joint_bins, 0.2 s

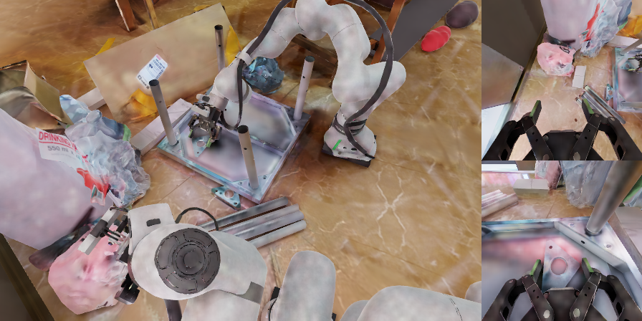R joints -47 69 58 -121 12 167 -105, 569 -116 21, 11 82 -56, 99 -13 0, 86. L joints 5 -63 6 -160 1 127 10, 351 441 412, 50 0 -87, 0 -100 0, 85. Camera 100 490 1024, 22 -50 -84, -92 -40 0

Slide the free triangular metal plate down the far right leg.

128 128 128 128 128 128 128 255 128 128 128 128 128 128 128 255
